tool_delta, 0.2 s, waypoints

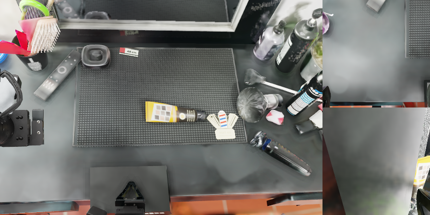R -9 849 109, 0 55 84, -2 -84 55, 77. L -251 655 224, -4 93 37, 100 2 6, 98. Camera 864, 7 92 39, 100 -8 0

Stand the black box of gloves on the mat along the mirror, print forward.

R503521489500501499474 L500500500500500500501
